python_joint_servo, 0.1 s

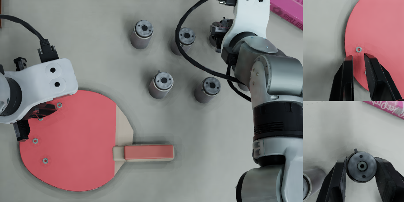R joints -70 -44 36 55 66 49 -5, 438 -257 41, 63 -5 -77, -10 -99 -2, 32. L joints -81 42 -74 11 -52 44 -33, 321 21 32, 12 -48 -87, -97 -25 0, 13. Camera 147 -3 733, 24 -17 -96, -6 -98 16
right.servo_j([-1.222, -0.770, 0.628, 0.965, 1.145, 0.855, -0.087])
right.gripper.move(0.032)
left.servo_j([-1.412, 0.736, -1.298, 0.185, -0.902, 0.773, -0.584])
left.gripper.move(0.013)

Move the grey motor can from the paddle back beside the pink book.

right.servo_j([-1.226, -0.762, 0.643, 0.986, 1.126, 0.838, -0.070])
right.gripper.move(0.028)
